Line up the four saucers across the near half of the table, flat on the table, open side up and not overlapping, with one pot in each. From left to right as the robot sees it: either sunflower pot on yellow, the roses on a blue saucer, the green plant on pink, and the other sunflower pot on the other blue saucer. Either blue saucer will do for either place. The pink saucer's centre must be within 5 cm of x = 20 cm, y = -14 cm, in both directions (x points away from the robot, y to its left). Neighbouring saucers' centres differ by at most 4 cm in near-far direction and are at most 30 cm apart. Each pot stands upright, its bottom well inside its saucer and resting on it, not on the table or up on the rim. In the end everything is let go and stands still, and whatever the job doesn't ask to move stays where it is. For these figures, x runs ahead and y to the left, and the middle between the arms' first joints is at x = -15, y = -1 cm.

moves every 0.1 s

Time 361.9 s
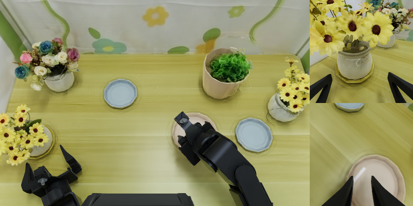C562 R523674321464574557573484567029e586662233 L427676305448513585585499552090e424660199

R522469525505506503500 L528490521497504491493
R521467526506506503500 L528489523497504490491
R522468524504506503500 L529493522493504489491
R520469524505506503500 L527491521496504491495
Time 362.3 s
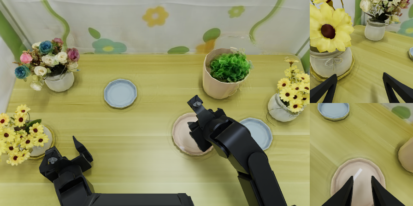C562 R530666328465572560577486562029e587661238 L436676314455529584586491550077e427664208

R521468525506506502500 L526489525497504492491
R521471522504505503500 L524494526493503491491
R522472523504505503500 L524493528494503492495
R522473526504506502500 L522492531495503493491
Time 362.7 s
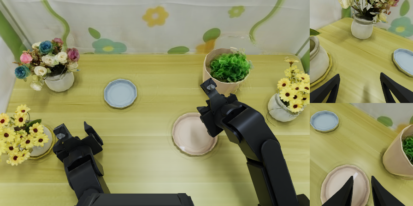C562 R535658335465569563580487558029e590659244 L445674324462543582587485548066e431667222

R520477526503506502500 L520500530492503493490
R520478528503506502500e511490523 L519499534492502493495
R516483520502505501500e512490517 L513496523497501496500
R513487521502503500500 L510497523496501497491
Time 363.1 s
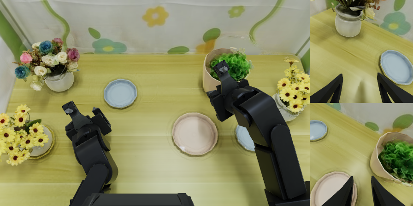C562 R541653343468568566584488553029e592656251 L452674334470554578586481547056e435668236

R506490524502502502500 L511504524491501495491
R507489530502503502500 L512497536494501496495
R505489523502503502500 L508494528497500497500
R502492519 L505501518495500498491
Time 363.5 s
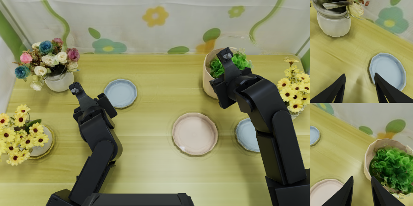C562 R544651351470567567586488550029e592654257 L456674345475563573585479548047e438667249

R500494517e503493515 L505505515494500498491
R499494519e503492517 L505500518496500498495
R499493516 L504497516497499498500
R504494513 L503500511497500498500
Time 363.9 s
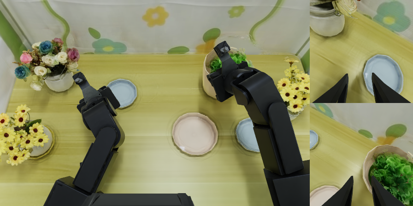C562 R542652355468567567585489551029e592653261 L458674351477568569585479549039e440665255

R503494511 L503501509e496495515
R502493511 L502501508498500499500e494495514
R502492511 L502499508
R501493510 L499500508498500501500
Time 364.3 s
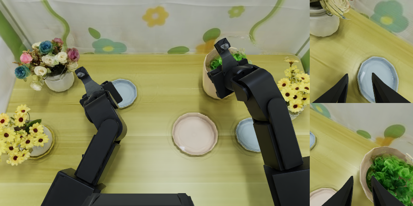C562 R543652358469567567586489550029e592652263 L460674354479571568584478550039e440664260

R500493510 L500502506497500500500
R500492508 L500500505
R500492506 L499499503
R500492505
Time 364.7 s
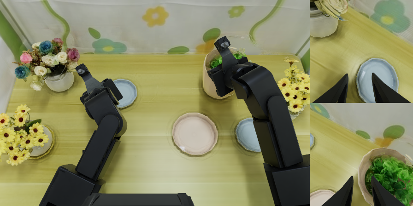C562 R543652359469568567586489550029e592652264 L460675355479572566584479550039e440663262

R500492505
R500492505
R500491504
R500493503
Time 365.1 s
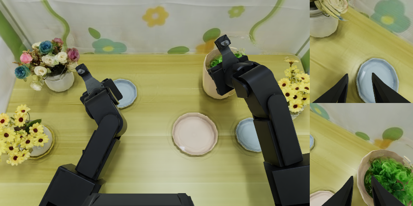C562 R543651360469567568586489550029e592652264 L460675355479572566584479550039e440663262

R500496502
R500497501
R500497501
R500498500
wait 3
R498504501 L499506499
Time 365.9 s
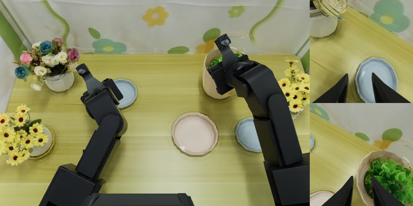C562 R543650360469566568586489550029e592651264 L460675355479572566584478550039e440663262

R496509503 L499511499
R495518504 L498520497500500500492
R492528504 L499528495499500500492
R491530502496500501500 L497530492497499500494
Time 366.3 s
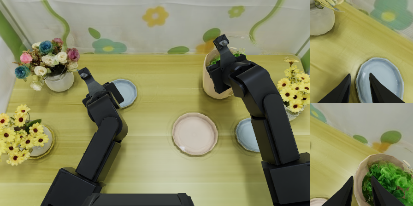C562 R542653363469564571586487549029e591652265 L460681356479571568585479548031e440664260

R492528500496500501500 L499526494e500502493
R494527499497500500500 L501519497e500501496
R495528498497500500500 L500517498
R495523495496499500500 L501512497499500500486
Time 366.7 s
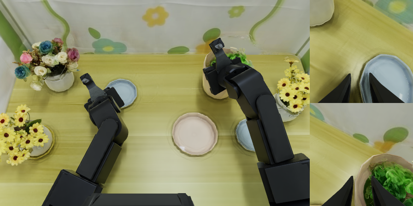C562 R541658365470564571587487548029e590653265 L460687356479571567584478549027e440664259

R496517494496499500500 L500508495499500500486
R497512495497500500500 L500506495499500500493
R497511495 L501505495
R496511495 L501505496
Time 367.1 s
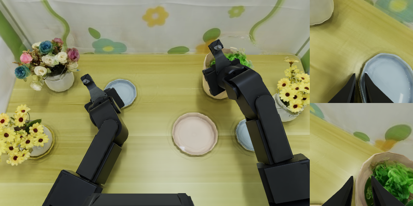C562 R541659365470564570586488549029e590653264 L460687356479571567585479549015e440664259

R496511495 L500505496
R497510496498499500471 L500505496499500500494
R499507497498500500471 L500504496499499500494
R500503499499500500485 L501504496
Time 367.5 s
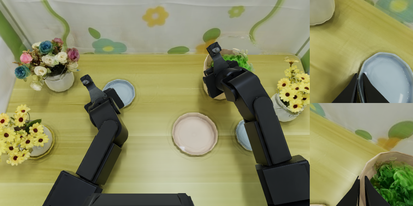C562 R540661364469565569586488549008e589653264 L459687356478571567585479549009e440664258

R500503499499500500494 L502504497
R500503499499500500494 L502504497
R500503499499500500494 L502504497
R500503499 L502504497499500499491
